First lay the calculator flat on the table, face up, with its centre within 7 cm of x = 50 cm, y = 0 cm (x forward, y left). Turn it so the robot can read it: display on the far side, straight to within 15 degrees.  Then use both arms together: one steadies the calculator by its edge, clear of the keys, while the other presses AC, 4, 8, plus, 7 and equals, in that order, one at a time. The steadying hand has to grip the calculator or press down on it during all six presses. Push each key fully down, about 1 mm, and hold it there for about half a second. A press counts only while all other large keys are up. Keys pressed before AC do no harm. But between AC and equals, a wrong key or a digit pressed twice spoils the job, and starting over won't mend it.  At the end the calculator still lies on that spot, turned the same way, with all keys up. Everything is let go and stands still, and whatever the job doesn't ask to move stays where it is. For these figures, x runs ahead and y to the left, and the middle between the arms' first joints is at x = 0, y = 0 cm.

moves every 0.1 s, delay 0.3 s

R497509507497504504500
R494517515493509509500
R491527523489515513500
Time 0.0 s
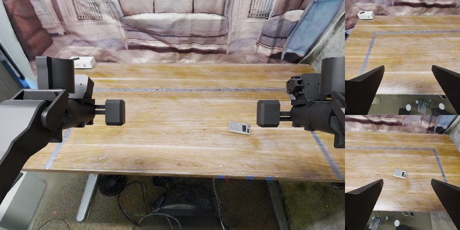C546 R575590338503565576600499497086 L450593343502567574600500497086

R489531528488519515500
R488535530487521514500
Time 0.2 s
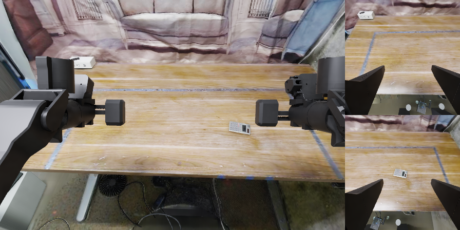C546 R573595342504570571599505489086 L450593343502567574600500497086

R488535531487523512500
R488535531488524510500
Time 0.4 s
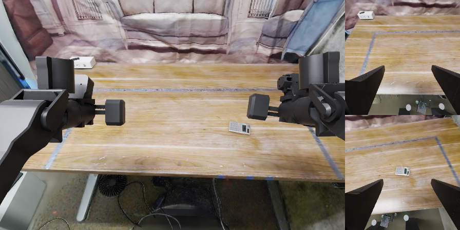C546 R571602348507577564596514474086 L450593343502567574600500497086

R489535531489525509500
R490536531490526507500
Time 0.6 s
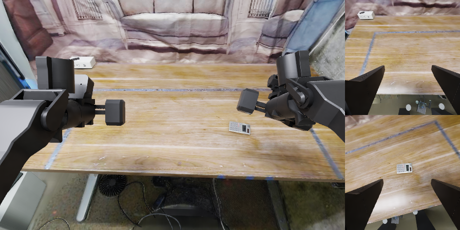C546 R568609354510583555589517457086 L450593343502567574600500497086

R490536530491527505500
R492538529493528503500
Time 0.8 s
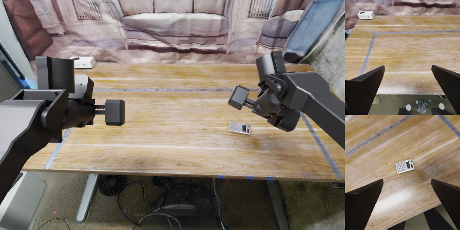C546 R566617360515587546579518441086 L450593343502567574600500497086

R494538528494528502500
R499537523494527500500
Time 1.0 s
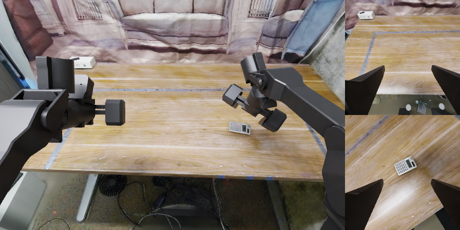C546 R564624366521590538565516426086 L450593343502567574600500497086

R502535518495525499500
R505528511497520498500
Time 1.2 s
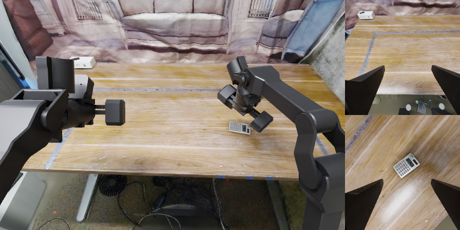C546 R563631370525592531554514417086 L450593343502567574600500497086

R506522507499515498500
R504511503499508499500
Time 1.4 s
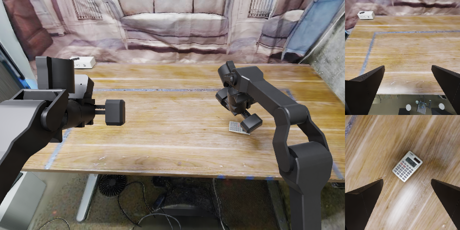C546 R564639374532592521535509407086 L450593343502567574600500497086

R502503501
hold
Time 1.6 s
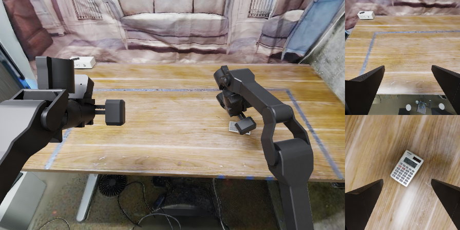C546 R565643375535592517526508404086 L450593343502567574600500497086

hold
hold
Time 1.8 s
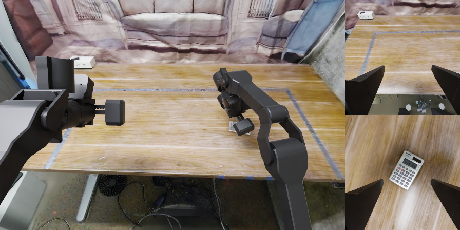C546 R566644375536592516525507403086 L450593343502567574600500497086

hold
hold
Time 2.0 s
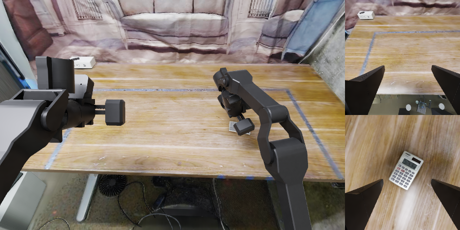C546 R566644375536592516525507403086 L450593343502567574600500497086

hold
R503507502498500500500
R505514504496500499500
R506519503495499499500
R507519503496499499500
R507517503
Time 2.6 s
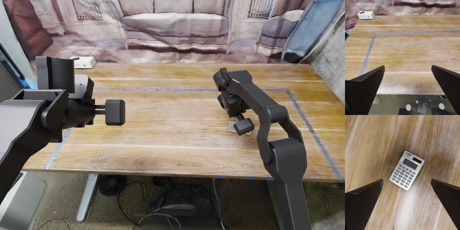C546 R567646376536592514525505403086 L450593343502567574600500497086

R505514503
R504510501
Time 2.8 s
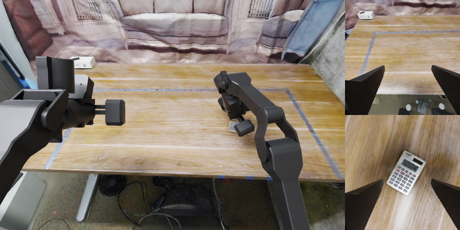C546 R568650376536592512526502403086 L450593343502567574600500497086

R503507501
R501504500
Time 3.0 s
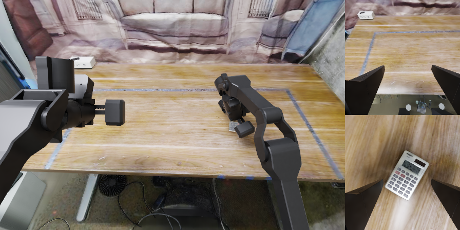C546 R569653377536592511526502403086 L450593343502567574600500497086

hold
R500501494
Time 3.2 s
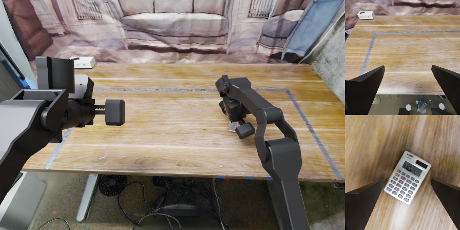C546 R570655377536592511526502403086 L450593343502567574600500497086

R501501489
R502502485
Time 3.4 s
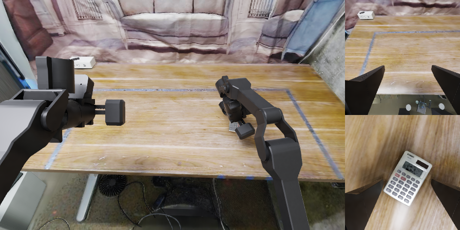C546 R570655377536592511526502403086 L450593343502567574600500497086

R502502483
R502501482
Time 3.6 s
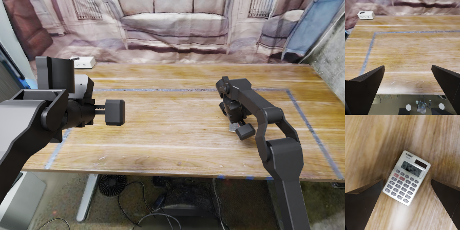C546 R570655375537592511526501403086 L450593343502567574600500497086

R501500483
R501501487
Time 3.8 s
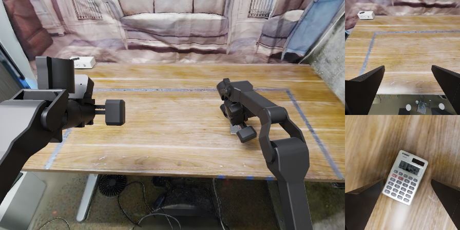C546 R571655372537592511526501403086 L450593343502567574600500497086

R501501489
R501501494
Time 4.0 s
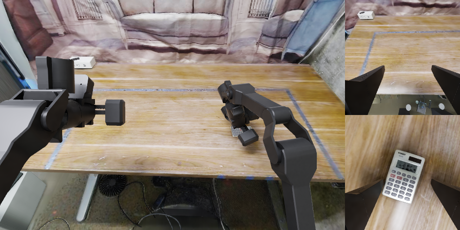C546 R571655368537592511526502403086 L450593343502567574600500497086

hold
hold
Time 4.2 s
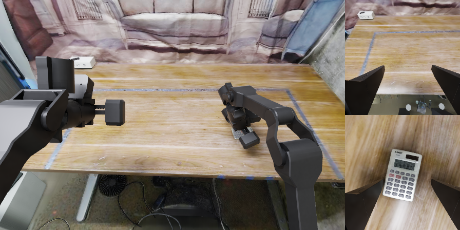C546 R571655366536592511526502404086 L450593343502567574600500497086

hold
R504500504498506502500
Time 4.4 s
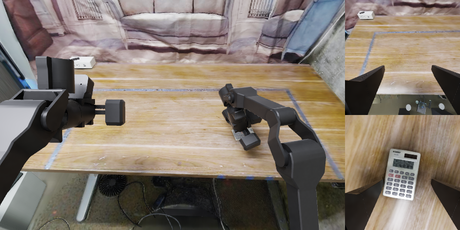C546 R571655366536592511526502404086 L450593343502567574600500497086

R509500508498512503500
R509499509499513503500
R508499507499511503500
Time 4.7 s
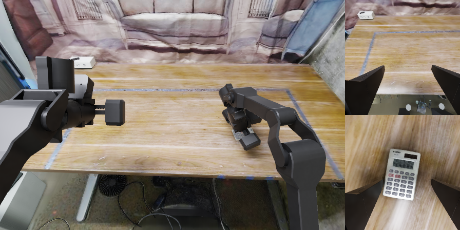C546 R572655367536593509522501402086 L450593343502567574600500497086

R503500504499506502500
hold
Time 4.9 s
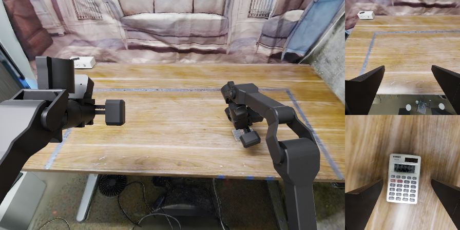C546 R574655368535594505512501401086 L450593343502567574600500497086

hold
hold
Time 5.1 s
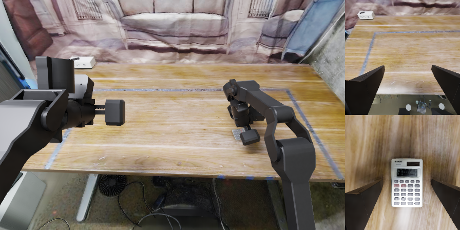C546 R575655369533594503509500400086 L450593343502567574600500497086

hold
hold
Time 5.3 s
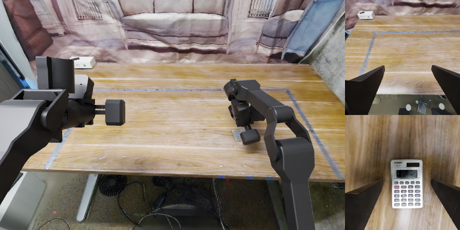C546 R575655369533594503509500400086 L450593343502567574600500497086

R500500501501500500460
R500500501501500500460
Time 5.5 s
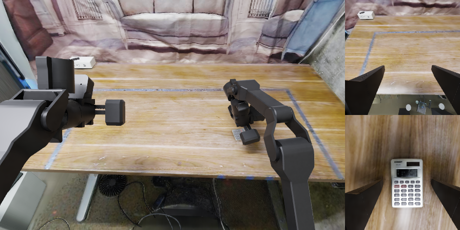C546 R574655369533594503509500400086 L450593343502567574600500497086

R500500499500500500470
R500499500500500500489
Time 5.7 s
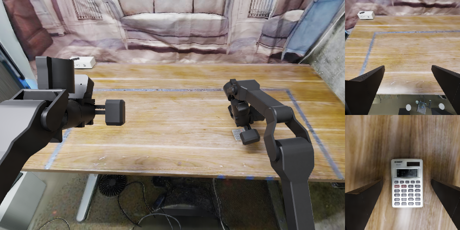C546 R574655369533594503509500400063 L450593343502567574600500497086

R500500500500500500490
R500500500500500500490
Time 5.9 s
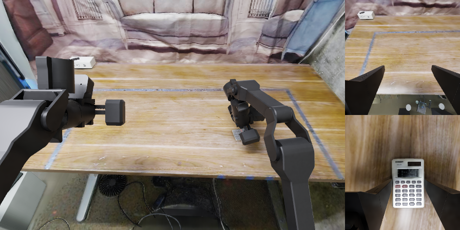C546 R574655369533594503509500400053 L450593343502567574600500497086

R500500500500500500490
R497491500500498500490
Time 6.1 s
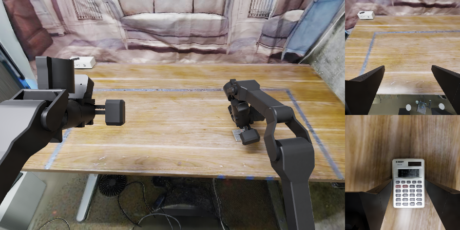C546 R574655369533594503509500400053 L450593343502567574600500497086

R494481499500496500490
R481477499500485501490
R468479499499476502490
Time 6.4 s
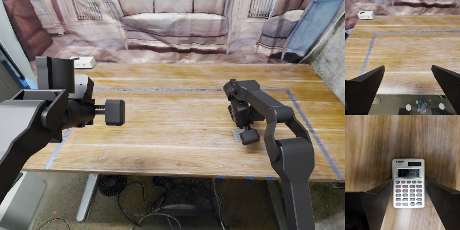C546 R574653369533594504510500400053 L450593343502567574600500497086

R459487500499471502490
R456493499499470501490
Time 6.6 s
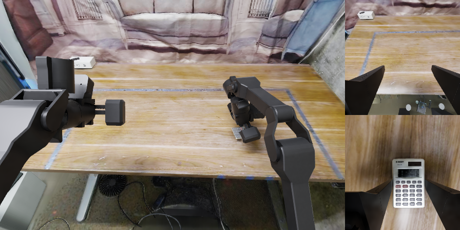C546 R570648369532594507522500402052 L450593343502567574600500497086

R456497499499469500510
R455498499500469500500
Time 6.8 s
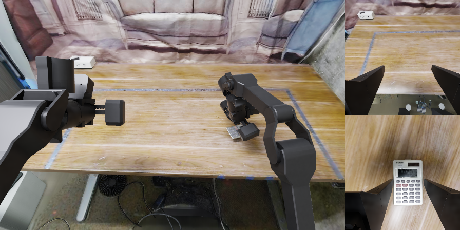C546 R561646369528595512541500409038 L450593343502567574600500497086

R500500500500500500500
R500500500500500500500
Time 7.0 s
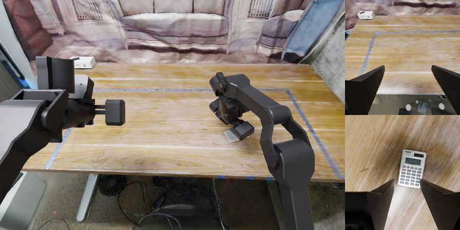C546 R552645369525595518560499420040 L450593343502567574600500497086

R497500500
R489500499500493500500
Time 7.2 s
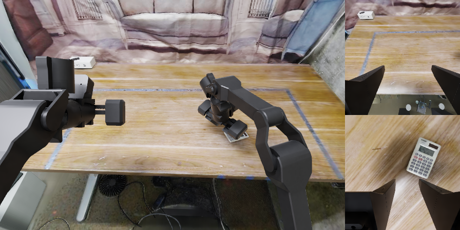C546 R549645369523595520565500424041 L450593343502567574600500497086

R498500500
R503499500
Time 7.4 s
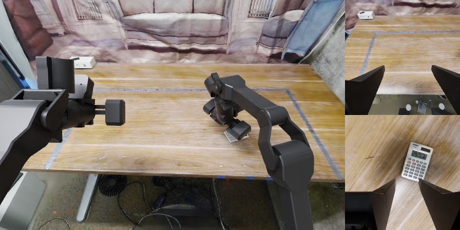C546 R549645369523595519565499424041 L450593343502567574600500497086

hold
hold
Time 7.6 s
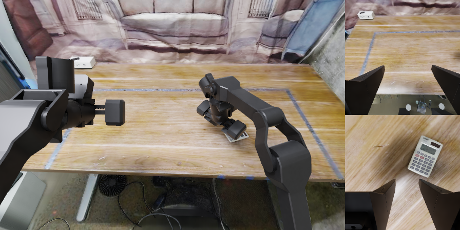C546 R550645368524595519564500423041 L450593343502567574600500497086

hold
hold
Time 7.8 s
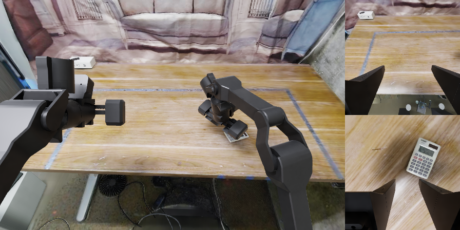C546 R549645368524595519564500424041 L450593343502567574600500497086

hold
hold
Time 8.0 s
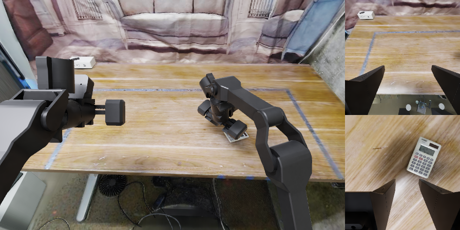C546 R549645368524595519564500424041 L450593343502567574600500497086

R507502500500505500536
R513503500500510501536
R520503499500516501522
R524504499500519501500
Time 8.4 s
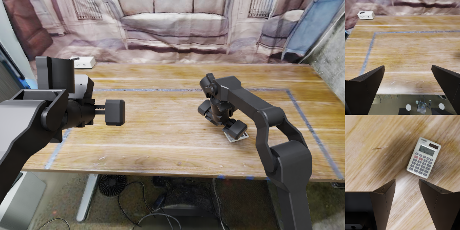C546 R550645368524595519564500423055 L450593343502567574600500497086

R525506499500520501500
R525508499500520501500
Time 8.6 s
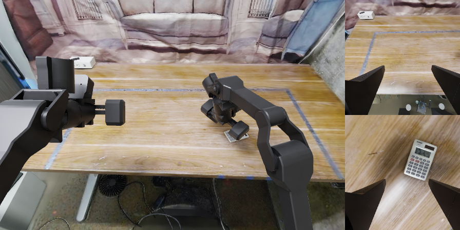C546 R555646368526595516552500415078 L450593343502567574600500497086

R520512500500513500500
R515515501500506500500
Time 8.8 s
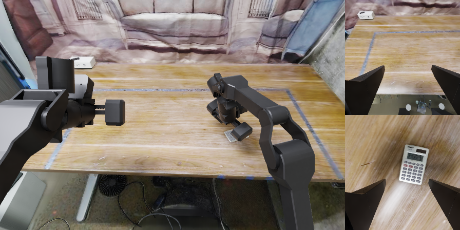C546 R559647368527595513542501409077 L450593343502567574600500497086

R509515502
R506514502
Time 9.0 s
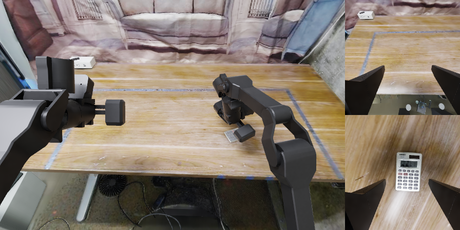C546 R565649368528595510531501405077 L450593343502567574600500497086

R503511501
R502508501
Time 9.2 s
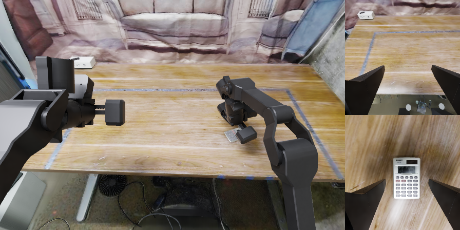C546 R566652368528595510530501405077 L450593343502567574600500497086

R500504501
hold
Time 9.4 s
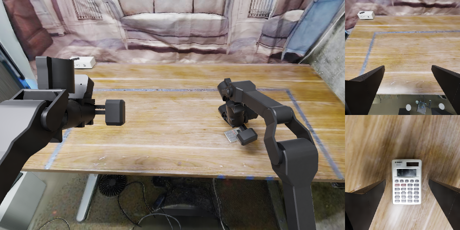C546 R567654369528595510530501405077 L450593343502567574600500497086

hold
hold
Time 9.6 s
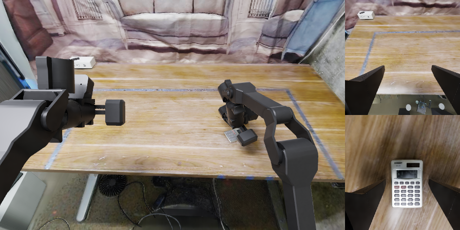C546 R567655369528595510530501405077 L450593343502567574600500497086

R500501499500500500464
R500501500500500500464
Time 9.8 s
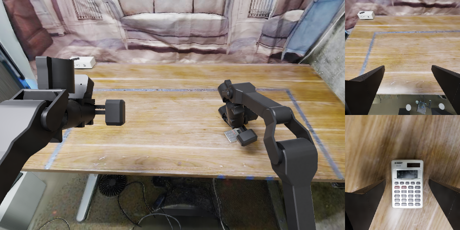C546 R567655369528595510530501405077 L450593343502567574600500497086

R500501500500500500479
R500499500500500500490
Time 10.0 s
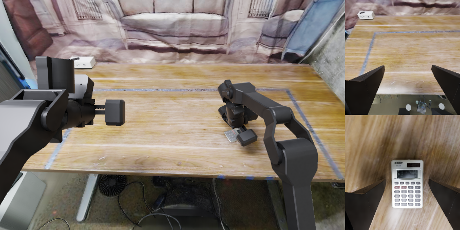C546 R567655369528595510530501405058 L450593343502567574600500497086

R500500500500500500490
R500500500500500500490
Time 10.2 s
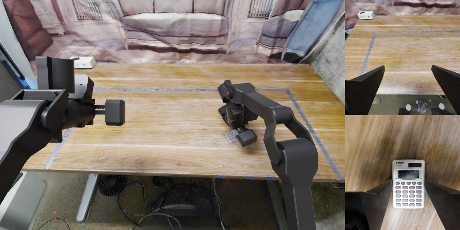C546 R567655369528595510530501405052 L450593343502567574600500497086

hold
hold
